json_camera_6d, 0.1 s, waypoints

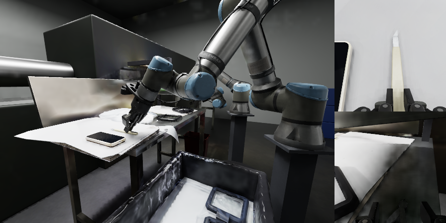R 236 -80 1441, -88 37 29, 24 -18 95, 55. L -168 75 619, -49 77 41, 47 -16 87, 17. Camera 238, 0 -98 -18
{"right": {"position": [0.236, -0.080, 1.441], "rotation": [-0.401, -0.914, -0.069, 0.242, -0.178, 0.954], "gripper": 0.055}, "left": {"position": [-0.168, 0.075, 0.619], "rotation": [-0.731, -0.622, 0.280, 0.471, -0.163, 0.867], "gripper": 0.017}}

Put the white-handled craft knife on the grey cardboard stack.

{"right": {"position": [0.236, -0.070, 1.443], "rotation": [-0.401, -0.914, -0.068, 0.243, -0.178, 0.954], "gripper": 0.055}, "left": {"position": [-0.168, 0.074, 0.619], "rotation": [-0.733, -0.619, 0.280, 0.470, -0.164, 0.867], "gripper": 0.037}}
